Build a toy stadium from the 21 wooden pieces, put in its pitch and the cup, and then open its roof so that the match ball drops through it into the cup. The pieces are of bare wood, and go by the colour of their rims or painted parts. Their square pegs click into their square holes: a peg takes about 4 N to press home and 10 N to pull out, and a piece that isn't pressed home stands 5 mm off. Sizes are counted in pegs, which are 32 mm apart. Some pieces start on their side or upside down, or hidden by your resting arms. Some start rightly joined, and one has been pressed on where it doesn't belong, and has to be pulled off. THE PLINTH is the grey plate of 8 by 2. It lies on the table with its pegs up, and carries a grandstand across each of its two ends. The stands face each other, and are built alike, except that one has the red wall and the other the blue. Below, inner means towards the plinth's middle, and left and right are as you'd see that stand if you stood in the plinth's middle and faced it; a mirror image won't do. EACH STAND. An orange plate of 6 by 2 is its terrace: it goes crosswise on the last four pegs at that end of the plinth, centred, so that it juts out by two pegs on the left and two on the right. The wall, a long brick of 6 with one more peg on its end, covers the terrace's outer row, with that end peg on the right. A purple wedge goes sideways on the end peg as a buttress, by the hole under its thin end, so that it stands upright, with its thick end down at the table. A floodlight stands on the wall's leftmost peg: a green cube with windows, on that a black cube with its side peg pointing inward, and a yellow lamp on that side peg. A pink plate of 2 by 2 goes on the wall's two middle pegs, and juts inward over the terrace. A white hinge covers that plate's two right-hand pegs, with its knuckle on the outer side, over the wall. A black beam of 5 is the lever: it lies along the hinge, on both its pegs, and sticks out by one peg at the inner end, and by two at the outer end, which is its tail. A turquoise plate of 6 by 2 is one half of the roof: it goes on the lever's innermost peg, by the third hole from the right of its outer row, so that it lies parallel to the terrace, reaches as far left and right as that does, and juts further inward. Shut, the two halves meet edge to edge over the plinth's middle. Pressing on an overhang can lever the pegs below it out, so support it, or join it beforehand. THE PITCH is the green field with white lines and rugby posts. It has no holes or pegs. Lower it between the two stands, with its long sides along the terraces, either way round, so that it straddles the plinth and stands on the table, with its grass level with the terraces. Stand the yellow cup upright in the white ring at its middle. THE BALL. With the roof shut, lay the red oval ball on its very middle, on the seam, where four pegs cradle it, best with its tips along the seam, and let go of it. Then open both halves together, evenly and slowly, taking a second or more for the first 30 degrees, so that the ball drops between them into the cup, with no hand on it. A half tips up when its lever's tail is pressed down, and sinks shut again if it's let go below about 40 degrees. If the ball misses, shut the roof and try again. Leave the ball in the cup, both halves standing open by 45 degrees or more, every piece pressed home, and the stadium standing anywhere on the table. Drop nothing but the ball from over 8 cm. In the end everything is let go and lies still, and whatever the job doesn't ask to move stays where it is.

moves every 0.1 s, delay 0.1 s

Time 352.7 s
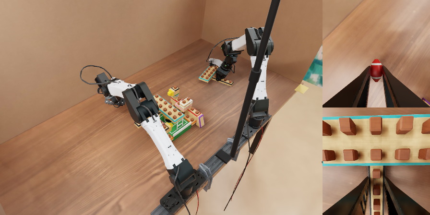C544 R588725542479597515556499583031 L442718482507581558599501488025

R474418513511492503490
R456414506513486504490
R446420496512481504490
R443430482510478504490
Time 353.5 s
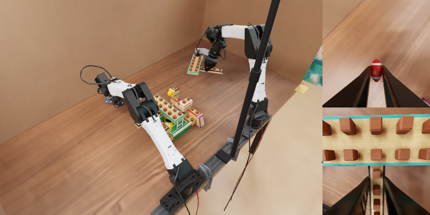C544 R562697530477597507524498597031 L442718482507581558599501487025

R449444457507473507490
R453446452507473508490
R455449448507473508490
R460451442506472509490
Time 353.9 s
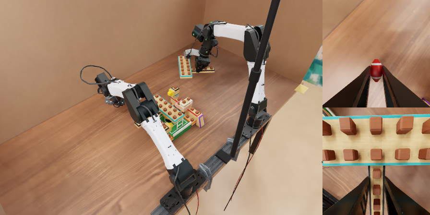C544 R546688514476597501496498600031 L442718482507581558599501487025

R462453440505471509490
R471462434503471507490
R476470431501470506490
R482477429501470507490
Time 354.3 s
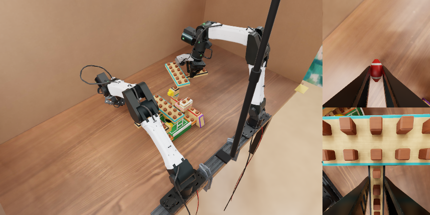C544 R534682493477597494465498594031 L442718482507581558599501487025

R486484429500470507490
R493498441500475506490
R497510453499480506490
R500523475499488504490
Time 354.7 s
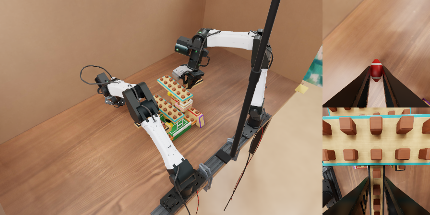C544 R529683471479597487438498579031 L442718482507581558599501487025

R501529488498494502490
R500514495498497502490
R499501496498498503490
R497494497499498504490
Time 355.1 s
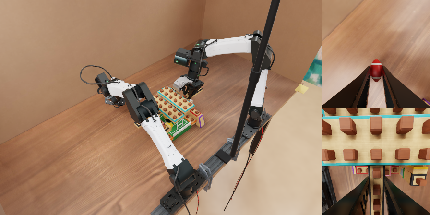C544 R530693467481597485434499575031 L442718482507581558599501487025

R497494497499498504490
R498493497499498503490
R497492497499498504490
R497492497499499504490
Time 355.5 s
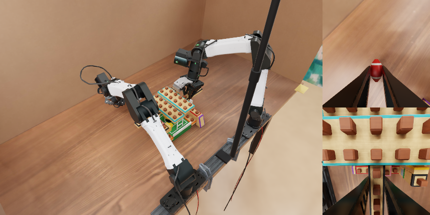C544 R530694467481597485434499575031 L442718482507581558599501487025

R497493498499499503490
R498493499
R498493499
R499493500
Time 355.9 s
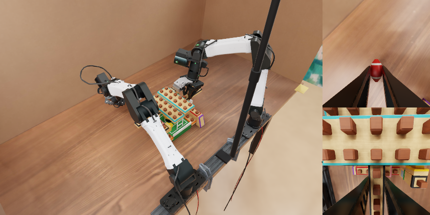C544 R530694466481597483433499574031 L442718482507581558599501487025

R499494500
R499497501
hold
hold
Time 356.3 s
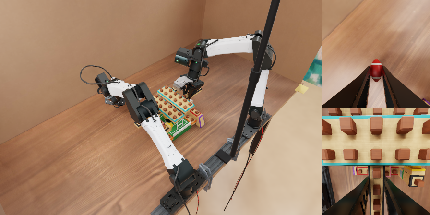C544 R529692466479596483433498574031 L442718482507581558599501487025

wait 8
R501502502499501501490
R501503502
R502504500
R501504499
R502504499
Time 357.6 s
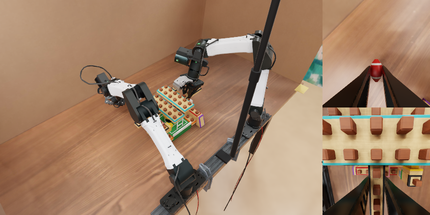C544 R529692466478596483433497574031 L442718482507581558599501487025

R503504499
R503504499
R502504499
R503504499
R503503499
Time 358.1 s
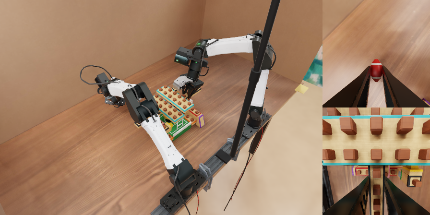C544 R529692466477596483433497574031 L442718482507581558599501487025

R502501499
hold
hold
hold
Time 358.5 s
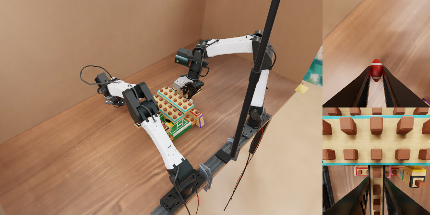C544 R529693466478596482433498574031 L442718482507581558599501487025

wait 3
R500502501501500499490
R501503502
R501507502501500497490
R501510502500500496490
R501515502500500495490
R501520502499500493490
R501515502499500494490
R501508501500500497490
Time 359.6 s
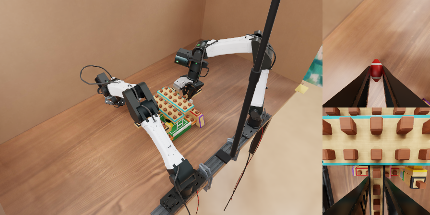C544 R529694466479596482433499574031 L442718482507581558599501487025

R501505501
R501505500
R501505500
R501505500
R501505500
R501505500
R501505500
R501505500
R501505500
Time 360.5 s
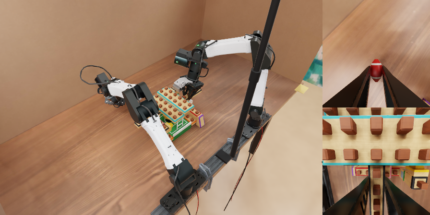C544 R529694466479596482433499574031 L442718482507581558599501487025

R501504500
R500503500
hold
hold
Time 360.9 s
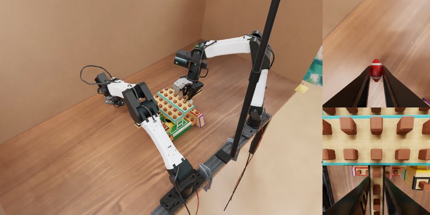C544 R530695467480596482433500574031 L442718482507581558599501487025

R500504500500500501490
R500506500501500503490
R505512500500500499490
R511516499500500495490
R516521499499500492490
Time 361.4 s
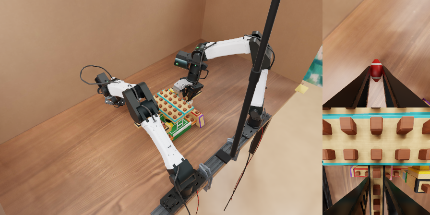C544 R529697466479596482433499574031 L442718482507581558599501487025

R522526498499500489490
R525528498498500486490
R529533498498500483490
R528532496499500482490
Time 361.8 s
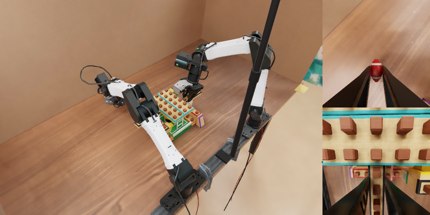C544 R529698466478596483433498574031 L442718482507581558599501487025

R527532495500500480490
R527531496501500482490
R528532498501500484490
R520522500501500489490
R512514500500500494490
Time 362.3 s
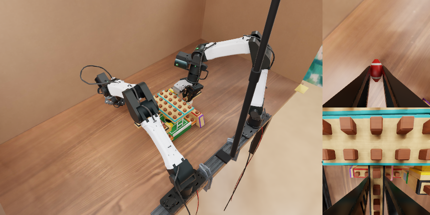C544 R529698466479596482433499574031 L442718482507581558599501487025

R504504500500500498490
R498495500500500502490
R498496500
R500496500
R500496500
R500496500
R500496500
R500496500
R500496500
R499496500
R499497500
R499497500
R499497500
R499497500
R499497500
R499497500500500501522 L513494500497497498500
R499497500500500501522 L525489500494494497500
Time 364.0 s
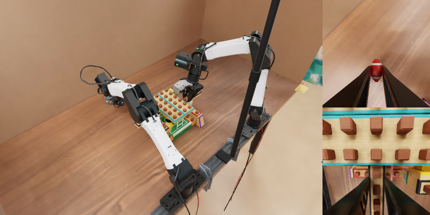C544 R529698466479596483433499574034 L442718482507581558599501488025

R499497500500500501514 L543477499491489496500
R499498500 L555462497489485497500
R502482503500500501500 L558442495491480500500
R505466505501500502500 L554430493493476503500
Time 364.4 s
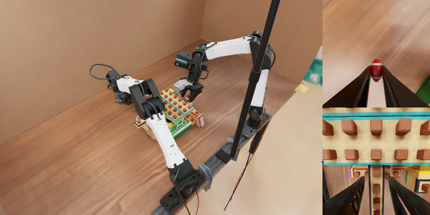C544 R530697466479596483433499574051 L457717483508587549600494494025

R510457514501510502500 L551432484494473504500
R514457524501520502500 L549440477494471504500
R522478528499533498500 L547448468495470504500
R526498528498541495500 L546451464497469505500
